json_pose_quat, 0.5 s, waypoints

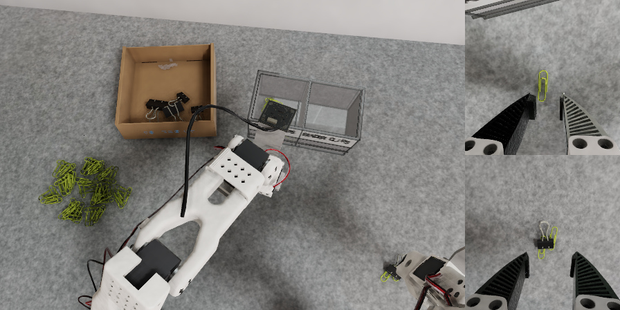R 115 -236 73, 19 -15 -97, -57 -82 2, 36. L 228 -38 29, 11 -8 -99, -30 -95 4, 21. Camera 113 -19 497, 31 6 -95, 10 -99 -3
{"right": {"position": [0.115, -0.236, 0.073], "rotation": [0.045, 0.948, -0.294, 0.116], "gripper": 0.036}, "left": {"position": [0.228, -0.038, 0.029], "rotation": [0.031, 0.986, -0.153, 0.061], "gripper": 0.021}}

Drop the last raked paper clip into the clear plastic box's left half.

{"left": {"position": [0.229, -0.037, 0.014], "rotation": [0.032, 0.985, -0.156, 0.063], "gripper": 0.011}}
